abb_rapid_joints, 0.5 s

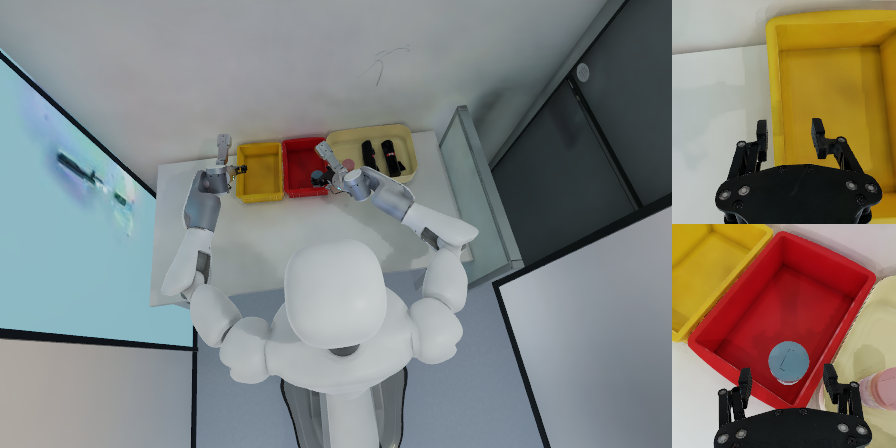R joints 74 26 -78 -79 87 40 -21, 610 10 143, 61 43 -67, 58 -82 0, 67. L joints -71 39 63 -59 -81 52 17, 685 329 123, 65 -3 -76, -4 -100 0, 40. Camera -38 6 1242, 37 -3 -93, -10 -99 -1
T_ROB_R: MoveAbsJ [73.5,26.2,-78.3,-79.1,87.3,39.9,-21.4], vmax, fine, tool0;
T_ROB_R: g_MoveTo 67.1;
T_ROB_L: MoveAbsJ [-70.5,38.7,62.6,-58.9,-81.0,51.6,17.3], vmax, fine, tool0;
T_ROB_L: g_MoveTo 39.6;

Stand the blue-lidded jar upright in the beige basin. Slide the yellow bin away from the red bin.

T_ROB_R: MoveAbsJ [73.5,25.5,-78.5,-78.9,87.1,39.8,-21.3], vmax, fine, tool0;
T_ROB_R: g_MoveTo 68.2;
T_ROB_L: MoveAbsJ [-70.9,38.9,62.7,-58.1,-80.7,51.7,17.4], vmax, fine, tool0;
T_ROB_L: g_MoveTo 38.9;
